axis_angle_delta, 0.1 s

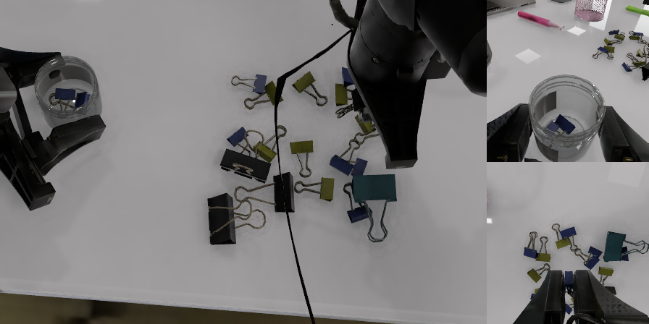R 349 -124 81, 1 0 -100, -99 -14 -1, 6. L 353 126 28, 50 -76 -41, -83 -56 2, 50. Camera 10 1 853, 34 -3 -94, 5 -100 5

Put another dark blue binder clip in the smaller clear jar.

right position: -0.1 0.3 0.8; rotation: 0.71 -0.55 0.44 0.7; gripper: 0.0
left gripper: 4.4
